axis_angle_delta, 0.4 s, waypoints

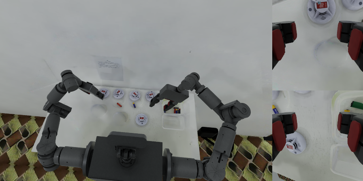R 486 -183 62, 1 34 -94, -5 -94 -34, 106. L 526 333 98, 28 -12 -95, -38 -93 1, 106. Camera -135 -40 1271, 53 4 -85, 9 -100 1

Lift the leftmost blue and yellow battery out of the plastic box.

right position: 0.0 0.0 -0.4; gripper: 10.6
left position: 0.0 0.0 0.0; rotation: -0.74 -0.41 0.53 0.1
